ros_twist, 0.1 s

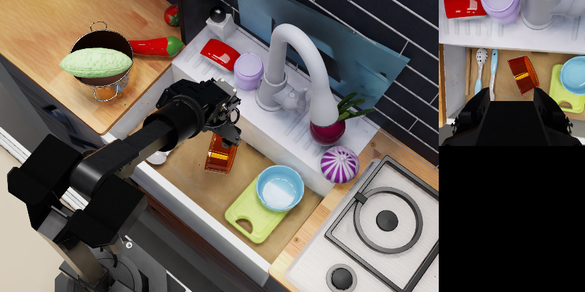R 269 49 58, 12 13 -98, 7 -99 -12, 56. Camera 23 -169 861, 27 22 -94, 64 -77 0

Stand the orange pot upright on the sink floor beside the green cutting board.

twist: {linear: {x: -0.004, y: 0.000, z: -0.024}, angular: {x: -0.68, y: -0.06, z: 0.24}}
gripper: {position: 0.056}
